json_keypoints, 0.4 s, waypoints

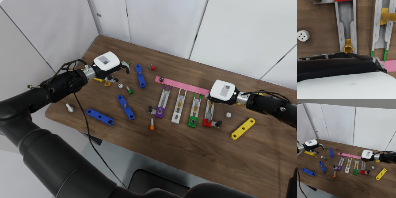R 514 -93 30, 2 0 -100, 6 100 0, 0, tips -41 149 161, -40 162 160, -39 122 101, -55 121 97, -76 122 92. L 447 353 134, 13 -34 -93, 73 -60 32, 47, tips 31 124 178, 29 187 176, 27 120 107, 46 120 106, 67 124 106. Camera 56 99 807, 42 13 -90, 31 -95 0
{"right": {"points": [511.4, -92.5, 149.8, 513.2, -102.9, 29.8, 514.4, -82.9, 29.8], "thumb": [-41.2, 149.1, 161.3], "index": [-39.8, 161.7, 159.7], "middle": [-39.2, 121.9, 100.5], "ring": [-55.3, 121.4, 96.5], "little": [-76.0, 121.6, 91.6]}, "left": {"points": [431.6, 394.0, 245.9, 471.2, 333.0, 144.8, 422.3, 373.0, 123.5], "thumb": [30.7, 123.6, 178.3], "index": [28.7, 187.3, 175.7], "middle": [27.4, 120.3, 106.9], "ring": [46.2, 119.6, 106.3], "little": [66.5, 124.0, 105.7]}}

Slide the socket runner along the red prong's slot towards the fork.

{"right": {"points": [506.5, -93.3, 149.8, 507.5, -104.7, 29.9, 508.7, -84.8, 29.7], "thumb": [-41.3, 148.8, 161.5], "index": [-39.7, 161.2, 159.5]}, "left": {"points": [430.8, 395.4, 245.9, 470.4, 335.5, 144.4, 422.6, 374.5, 123.6], "thumb": [30.7, 123.3, 178.3], "index": [28.8, 188.2, 175.7]}}
